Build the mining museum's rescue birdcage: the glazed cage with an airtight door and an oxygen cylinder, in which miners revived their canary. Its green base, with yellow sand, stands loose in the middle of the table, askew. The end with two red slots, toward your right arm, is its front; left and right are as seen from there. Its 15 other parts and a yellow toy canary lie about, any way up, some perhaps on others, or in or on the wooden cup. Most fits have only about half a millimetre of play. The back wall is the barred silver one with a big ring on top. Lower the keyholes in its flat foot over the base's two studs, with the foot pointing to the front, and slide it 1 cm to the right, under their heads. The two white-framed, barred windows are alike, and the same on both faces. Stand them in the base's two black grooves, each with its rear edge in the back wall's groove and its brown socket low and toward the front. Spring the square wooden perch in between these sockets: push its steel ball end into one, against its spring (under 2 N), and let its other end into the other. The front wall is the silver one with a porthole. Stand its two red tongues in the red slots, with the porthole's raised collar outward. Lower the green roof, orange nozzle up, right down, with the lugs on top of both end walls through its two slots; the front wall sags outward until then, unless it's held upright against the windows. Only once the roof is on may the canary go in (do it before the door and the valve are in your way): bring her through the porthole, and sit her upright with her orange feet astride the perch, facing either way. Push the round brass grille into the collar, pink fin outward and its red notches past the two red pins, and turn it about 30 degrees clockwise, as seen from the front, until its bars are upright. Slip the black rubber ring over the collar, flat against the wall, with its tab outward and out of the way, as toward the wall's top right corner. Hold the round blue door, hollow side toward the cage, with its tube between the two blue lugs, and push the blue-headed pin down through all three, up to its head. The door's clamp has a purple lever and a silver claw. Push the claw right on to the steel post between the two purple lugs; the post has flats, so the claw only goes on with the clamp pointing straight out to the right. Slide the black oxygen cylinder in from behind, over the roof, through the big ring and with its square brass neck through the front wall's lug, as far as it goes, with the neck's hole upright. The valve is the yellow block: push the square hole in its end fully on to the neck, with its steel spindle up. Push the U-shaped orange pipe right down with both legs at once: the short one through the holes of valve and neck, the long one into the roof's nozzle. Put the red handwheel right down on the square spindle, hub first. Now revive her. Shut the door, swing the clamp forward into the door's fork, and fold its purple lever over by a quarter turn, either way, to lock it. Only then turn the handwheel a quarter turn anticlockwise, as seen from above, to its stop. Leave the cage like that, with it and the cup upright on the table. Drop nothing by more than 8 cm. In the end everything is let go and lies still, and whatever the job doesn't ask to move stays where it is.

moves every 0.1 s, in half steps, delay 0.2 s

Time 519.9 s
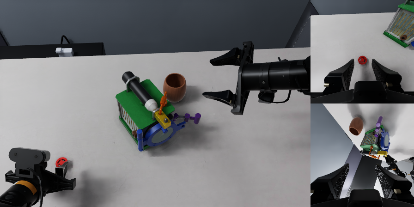C554 R532618352423550540476535410076 L435667320511564576599499487050

L499520512
L501526518
L500524522
L498518524
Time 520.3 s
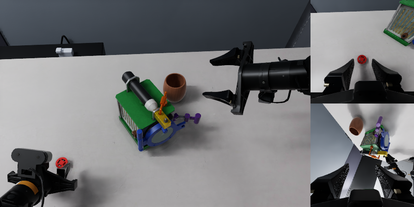C554 R532618352423550540476535410076 L436669320511566575599499486050

L498512522506498502500
L498508520506498502500
L498508520
L501508518
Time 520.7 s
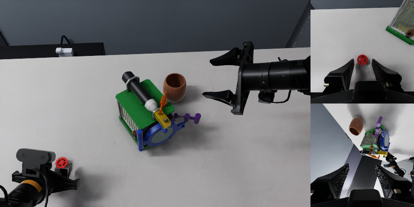C554 R532618352423550540476535410076 L436674322511566574599499486050

L501506518
L501504516
L501504516
L501502512
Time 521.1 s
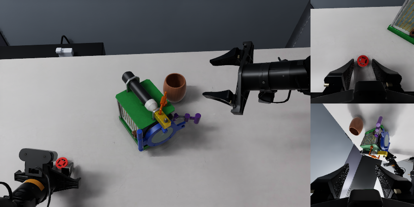C554 R532618352423550540476535410076 L436676324510566575599499487050

L501498510
L501496510
L499494508
L499494510
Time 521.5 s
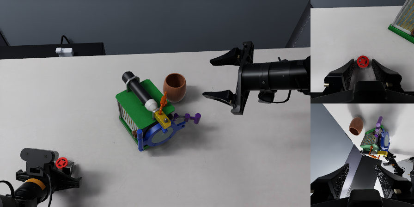C554 R532618352423550540476535410076 L436677324510565575599499487050

L499494508
L499496508
L500498504
hold
hold
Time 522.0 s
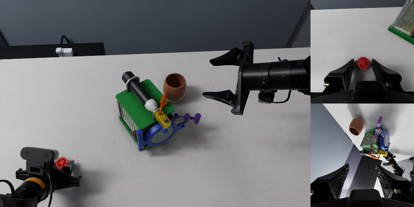C554 R532618352423550540476535410076 L436677325510565576599500487050

hold
R515496487507498509500 L500500500500500500460
R532494474513498517500 L500500500500500500460
R528494478511498513500 L500490500500500500464
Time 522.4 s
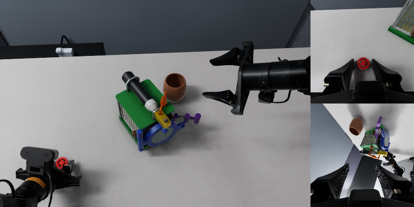C554 R532618352423550540476535410076 L436677325510564576599500487050

R515492489507498509500 L500480500500500498469
R502492496 L510454503502502498469
R500494496 L520434504504504496469
R500496496 L520446502502506498490
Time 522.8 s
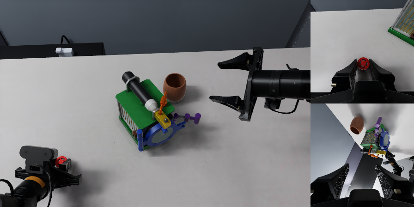C554 R536618349420543542473538411076 L436674326510564576599500487032

R500498496 L528448500502508496490
L540442501504510494490
L548432504507512493490
L534450503504510496490
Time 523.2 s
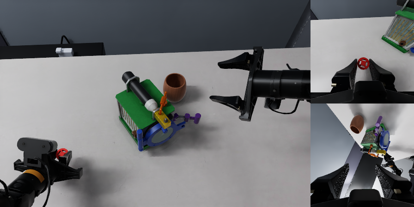C554 R536618349420542542474538411076 L440665327514561578599498484032

L536452499502508496490
L542446497502510496490
L550434498502510496490
L534452497502508496490
